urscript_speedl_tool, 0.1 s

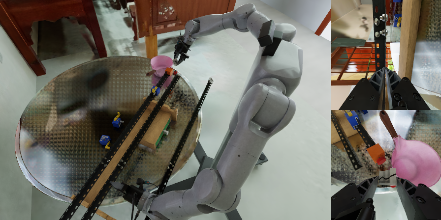R 73 815 1066, -44 87 -25, -50 -1 86, 34. L -242 854 258, -90 -1 43, -1 100 1, 2. Camera 940, 0 78 62, 100 0 0

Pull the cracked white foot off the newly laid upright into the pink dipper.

speedl(in_tool([0.023, 0.069, 0.006, -0.36, -0.07, 0.57]), a=5) # right
rq_move(255) # right
speedl(in_tool([0.000, 0.000, 0.000, 0.00, 0.00, 0.00]), a=5) # left
rq_move(255) # left
